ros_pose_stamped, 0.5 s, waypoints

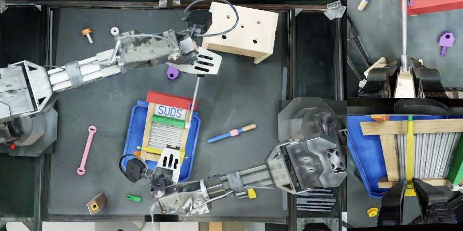R -91 -13 88, 37 -7 -93, 91 -18 37, 10. L 156 -84 187, 2 -38 -93, 30 89 -35, 13. Camera -4 -1 859, 5 -2 -100, 1 -100 2
right_pose: {position: {x: -0.0906, y: -0.0128, z: 0.0882}, orientation: {x: 0.758, y: 0.623, z: 0.123, w: 0.146}}
right_gripper: {position: 0.0098}
left_pose: {position: {x: 0.1561, y: -0.0841, z: 0.1868}, orientation: {x: 0.147, y: 0.970, z: -0.188, w: 0.041}}
left_gripper: {position: 0.0133}

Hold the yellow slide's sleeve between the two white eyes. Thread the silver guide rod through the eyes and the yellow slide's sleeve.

right_pose: {position: {x: -0.0904, y: -0.0133, z: 0.0843}, orientation: {x: 0.757, y: 0.625, z: 0.122, w: 0.147}}
right_gripper: {position: 0.0000}
left_gripper: {position: 0.0000}
